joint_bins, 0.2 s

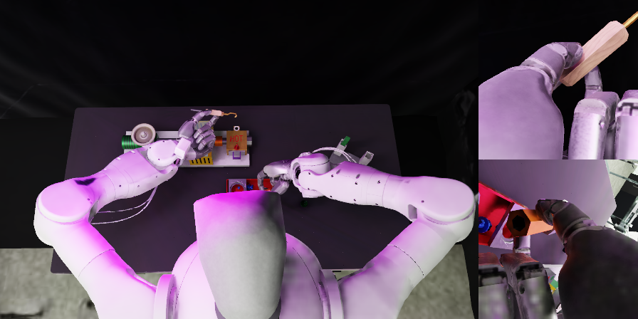R joints 101 -52 -31 113 -57 9 -16, 326 -70 123, -46 34 -82, -89 -19 42, 17, tips -47 -81 198, -45 -106 197, -28 -77 98, -6 -78 91, 12 -85 82. L joints 98 -44 -36 89 87 14 -7, 559 83 239, 64 -58 50, -1 -66 -75, 10, tips -42 88 191, -44 109 194, -26 79 99, -6 81 93, 13 86 83. Camera 22 17 1262, 35 -1 -94, -3 -100 0

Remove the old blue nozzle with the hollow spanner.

122 121 136 127 91 142 125 0 128 128 128 128 128 128 128 128 128 128 128 128 128 128 128 128 128 128 128 128 128 128 0 128 128 128 128 128 128 128 128 128 128 128 128 128 128 128
